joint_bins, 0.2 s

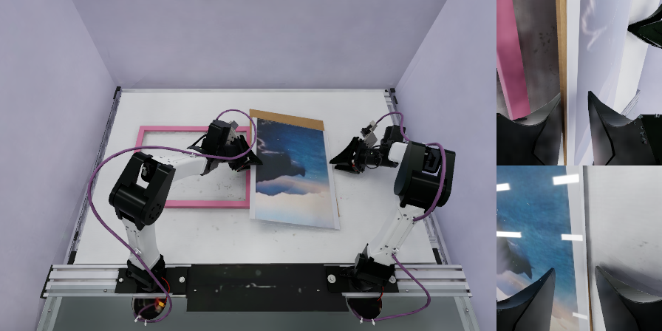R joints -18 117 65 -18 -54 9, 388 -287 28, 45 71 -55, -6 -59 -80, 39. L joints -28 108 62 7 27 -54, 363 -4 73, 38 -72 -58, 3 -62 79, 22. Camera -156 28 934, 51 0 -86, 0 -100 0

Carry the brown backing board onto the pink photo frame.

143 122 117 150 135 149 108 141 120 121 121 137 139 42
